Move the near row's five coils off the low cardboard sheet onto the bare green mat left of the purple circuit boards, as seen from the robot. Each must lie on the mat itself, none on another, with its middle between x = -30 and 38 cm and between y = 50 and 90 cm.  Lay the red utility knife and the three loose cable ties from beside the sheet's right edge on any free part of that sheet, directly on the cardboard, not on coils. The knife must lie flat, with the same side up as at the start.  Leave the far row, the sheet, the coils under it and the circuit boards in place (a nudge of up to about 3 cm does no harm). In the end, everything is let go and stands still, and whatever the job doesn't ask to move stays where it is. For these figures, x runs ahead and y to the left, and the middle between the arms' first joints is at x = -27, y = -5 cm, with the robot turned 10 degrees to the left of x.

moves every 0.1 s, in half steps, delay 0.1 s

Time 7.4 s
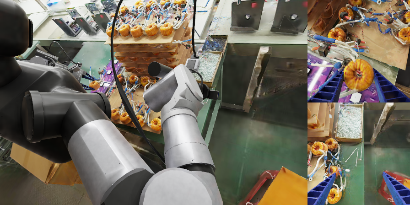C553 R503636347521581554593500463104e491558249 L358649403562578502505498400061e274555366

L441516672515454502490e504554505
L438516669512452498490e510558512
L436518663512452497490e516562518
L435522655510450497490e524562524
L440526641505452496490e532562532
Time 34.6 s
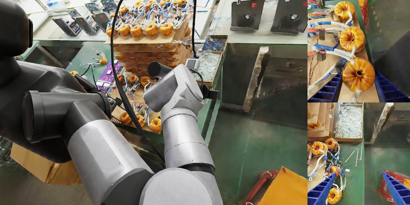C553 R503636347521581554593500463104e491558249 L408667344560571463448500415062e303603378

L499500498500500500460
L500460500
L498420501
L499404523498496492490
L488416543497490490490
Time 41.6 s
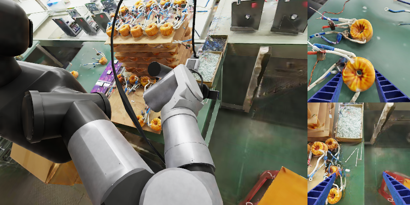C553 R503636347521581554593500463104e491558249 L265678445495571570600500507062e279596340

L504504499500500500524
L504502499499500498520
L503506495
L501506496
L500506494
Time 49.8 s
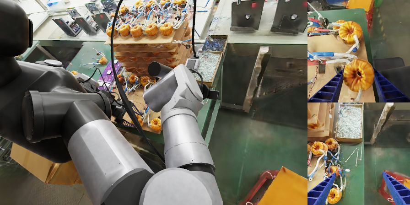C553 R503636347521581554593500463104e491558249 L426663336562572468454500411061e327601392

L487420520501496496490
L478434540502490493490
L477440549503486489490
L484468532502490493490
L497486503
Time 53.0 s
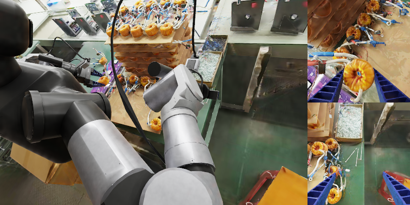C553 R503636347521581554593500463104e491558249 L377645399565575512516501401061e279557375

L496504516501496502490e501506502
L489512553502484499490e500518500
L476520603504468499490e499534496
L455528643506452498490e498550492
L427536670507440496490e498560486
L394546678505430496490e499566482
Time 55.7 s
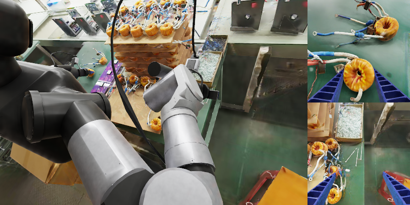C553 R503636347521581554593500463104e491558249 L309679465510571570599500486062e283592364

L502500499500500500520
L499502496
L497504497
L496506495
L496506495
L499466475499500502500
L501426456499502502500
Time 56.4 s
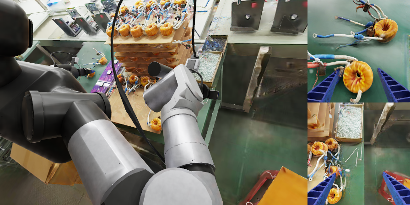C553 R503636347521581554593500463104e491558249 L309677465510570570599500486084e282591363

L527416450504510505500
L554430449504514507500
L570438448506516507500
L574438455509518508500
L577444452507518508500
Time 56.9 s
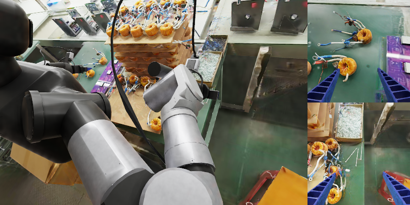C553 R503636347521581554593500463104e491558249 L322656452514567573596507474084e275583355

L577444452509518508500
L578442454508518506500
L576442454508516506500
L577440456510516505500
L581442455509518503500
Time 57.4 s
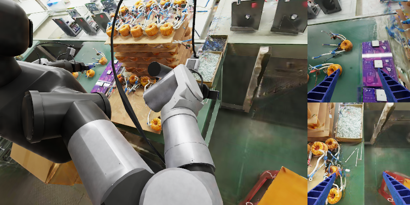C553 R503636347521581554593500463104e491558249 L340641443521562576591516462084e274582354

L548468471505510503500
L516492489
L499504496
L497504497
L497504497
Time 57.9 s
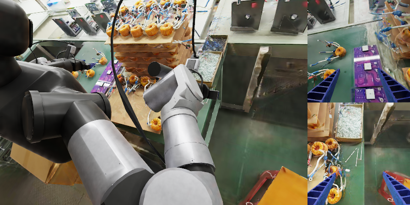C553 R503636347521581554593500463104e491558249 L348635438525559577589519457084e275583355

L497504497
L497504497
L497504497
L497504497
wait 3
L506504498499502498500e500502500
L523512493496504495500e506512505
L548522486491508492500e514526512
L577528479488512487500e525540522
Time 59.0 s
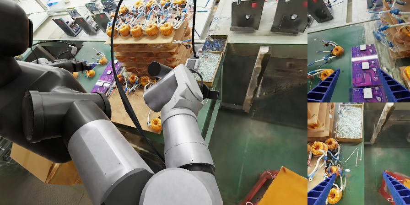C553 R503636347521581554593500463104e491558249 L351637437527561575588516455084e276585356

L604530471487516483500e533548528
L631530457486524481500e544554537
L658526441485532479500e557558544
L679520422484538480500e570558554
L694508401484546482500e583552563
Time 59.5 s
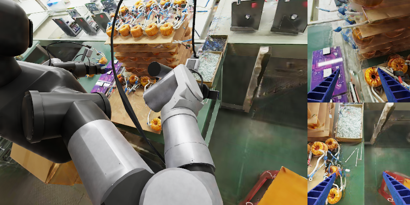C553 R503636347521581554593500463104e491558249 L384645425551563558578495437084e287597364

L698496381489554483500e595544566
L691488358492558486500e603532567
L674484335495562491500e612520569
L649484322501566496500e617506565
L619490317504568499500e618494559
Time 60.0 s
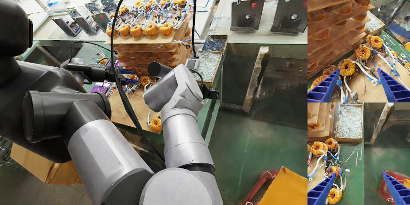C553 R503636347521581554593500463104e491558249 L431643388578559518535481408084e313606381

L587500322509566503500e616482553
L555510333514562506500e611472544
L527522352517558509500e600466535
L505530377518552511500e589464526
L491534407517544509500e575464520
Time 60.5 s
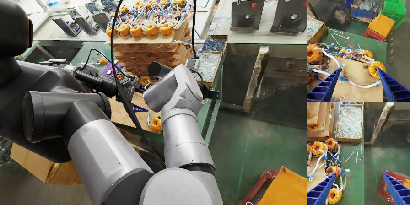C553 R503636347521581554593500463104e491558249 L448645345574564480481491402084e340602392

L484534432517534508500e558468514
L484528455514524506500e544476508
L491516476508514506500e526484505
L496508495503506503500e511492503
L501504502
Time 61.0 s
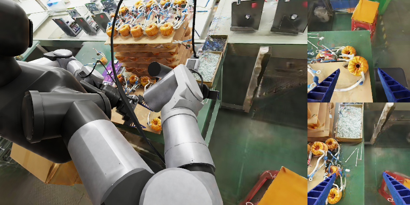C553 R503636347521581554593500463104e491558249 L445651331564570470459499409084e352596394

hold
hold
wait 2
L506530500
L513558496
L510564493
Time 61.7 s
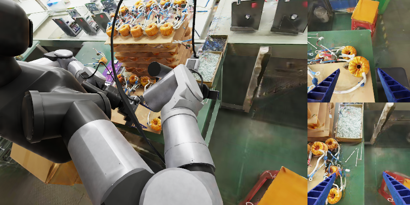C553 R503636347521581554593500463104e491558249 L446655331564570470458500409084e353597394

L514548492
L520538490
L518526490
L511518495
L506508498500500500460
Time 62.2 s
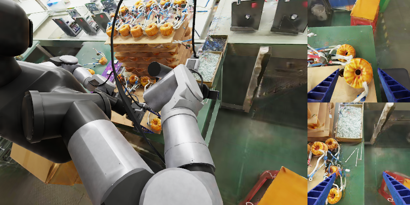C553 R503636347521581554593500463104e491558249 L450666329564571470458500409084e356602389

L501504498500500500460
L501500498500500500460
L501500498500500500460
L501500498500500500460
L501500498500500500460
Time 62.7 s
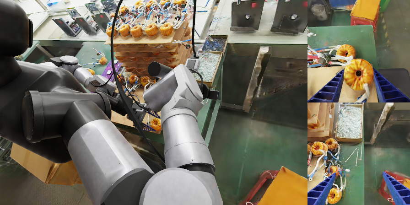C553 R503636347521581554593500463104e491558249 L451666329564571470458500409060e356602389

L498456499
L496412499
L486388502492498502490
L468394503484494511490
L461406508479492515490
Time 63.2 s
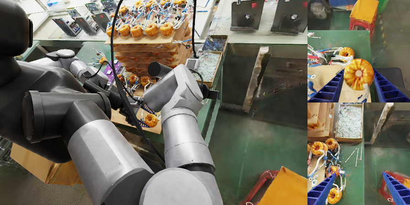C553 R503636347521581554593500463104e491558249 L447651329561573469460494408060e357595393

L462406505475490516490
L481444506486494508490
L501476502
L501496498
L502496499
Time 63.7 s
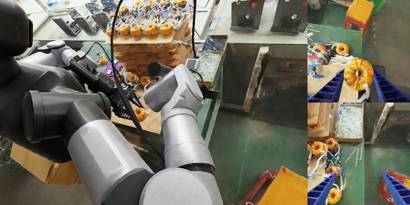C553 R503636347521581554593500463104e491558249 L440638330556574462466479408060e354587399

L502496499
L502496499
L502496499
L502496499
L502496499
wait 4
L498498507501496502490e496500501
L494496529498484507490e487500504
L484494559496470514490e471500507
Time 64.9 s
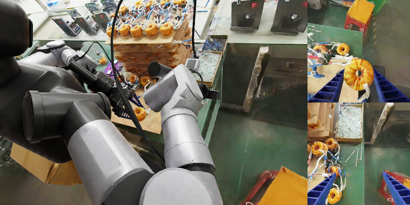C553 R503636347521581554593500463104e491558249 L440637332556574464469478407060e353587399

L471492586493456519490e455498509
L457490602490446524490e445496510
L442488615491438526490e438492510
L426484624493432527490e431490508
L410484625495430526490e428488505
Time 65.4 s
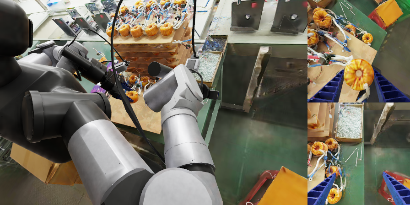C553 R503636347521581554593500463104e491558249 L429634357552584484520470407060e340585402

L397482618497428526490e427486501
L388482608499430525490e430484498
L389480596502434520490e434482497
L395480581503440518490e442482494
L408480563505452515490e454484493
